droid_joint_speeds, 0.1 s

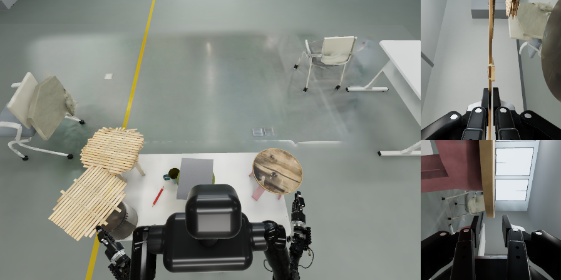R joints -35 -9 114 77 -62 22 32, 252 -527 251, 97 -24 -5, 5 -2 100, 31. L joints 76 -4 -105 -117 43 8 -41, 76 520 347, 71 70 0, 0 0 -100, 7. Camera -95 5 1431, 52 -3 -85, -2 -100 2

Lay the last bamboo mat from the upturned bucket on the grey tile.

[0.00, 0.00, 0.00, 0.00, 0.00, 0.00, 0.00, 0.64, -0.06, 0.26, 0.06, -0.01, 0.17, -0.22, 0.02, 1.00]
